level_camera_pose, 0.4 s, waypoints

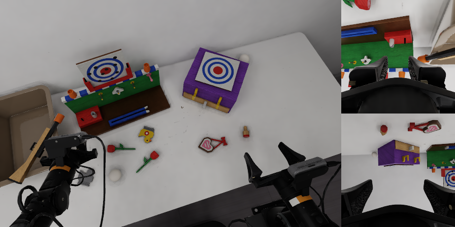R 262 599 134, -28 32 90, -96 -3 -28, 100. L -280 631 174, -10 62 78, -99 2 -15, 35. Camera 767, 0 92 39, 100 0 0
R565650284472532590404497472100 L430658294490562578401502485035

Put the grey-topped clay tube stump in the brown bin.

L433670310488559580401499486034
